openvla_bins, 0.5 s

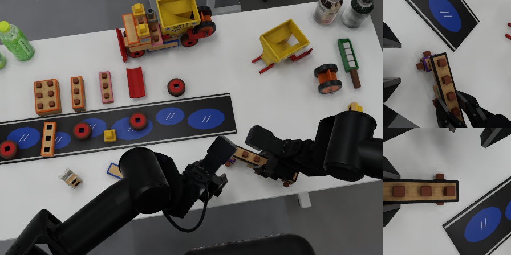R 183 91 1072, -35 13 93, 39 -88 28, 31. L 54 112 1029, 33 -10 94, 76 62 -20, 41. Camera 1113, 0 -31 -95

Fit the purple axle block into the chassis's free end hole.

127 129 129 128 128 128 1 126 128 125 125 127 133 97
